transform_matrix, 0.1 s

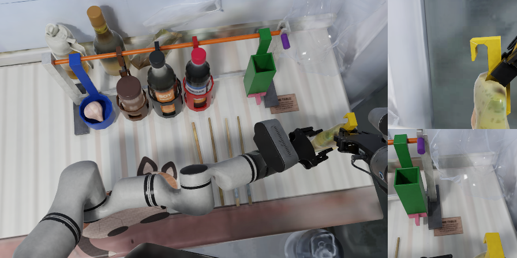R 407 -255 230, 58 16 -80, 27 -96 0, 13. L 407 -228 147, 53 -77 -36, -83 -56 -3, 39. Camera 137 6 892, 31 7 -95, 21 -98 0
right matrix: 0.772 0.266 0.578 0.407 0.212 -0.964 0.161 -0.255 0.600 -0.001 -0.800 0.230; gripper: 0.013
left matrix: 0.180 -0.827 0.532 0.407 -0.314 -0.561 -0.766 -0.228 0.932 -0.029 -0.361 0.147; gripper: 0.039

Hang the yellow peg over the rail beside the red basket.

right gripper: 0.000
left matrix: 0.182 -0.827 0.531 0.393 -0.315 -0.561 -0.766 -0.209 0.932 -0.028 -0.363 0.157; gripper: 0.040
